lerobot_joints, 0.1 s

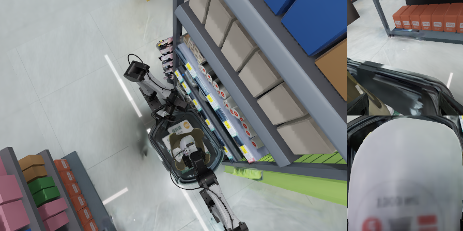R joints 86 76 61 -38 2 -1, 28 -52 180, 7 60 -80, 100 -6 4, 71. L joints -58 73 32 -42 69 96, -38 166 125, -77 -53 -35, -48 85 -21, 66. Camera -72 -36 1316, 11 18 -98, 86 -51 0
{"right_j1.pos": 86.3, "right_j2.pos": 75.8, "right_j3.pos": 60.8, "right_j4.pos": -37.9, "right_j5.pos": 1.9, "right_j6.pos": -1.4, "right_grip.pos": 73, "left_j1.pos": -58.4, "left_j2.pos": 73.1, "left_j3.pos": 32.1, "left_j4.pos": -42.4, "left_j5.pos": 69.4, "left_j6.pos": 95.8, "left_grip.pos": 67}

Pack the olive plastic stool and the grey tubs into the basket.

{"right_j1.pos": 84.1, "right_j2.pos": 79.4, "right_j3.pos": 51.7, "right_j4.pos": -28.6, "right_j5.pos": -1.9, "right_j6.pos": -3.9, "right_grip.pos": 33, "left_j1.pos": -57.7, "left_j2.pos": 72.8, "left_j3.pos": 31.7, "left_j4.pos": -43.3, "left_j5.pos": 69.2, "left_j6.pos": 95.0, "left_grip.pos": 68}
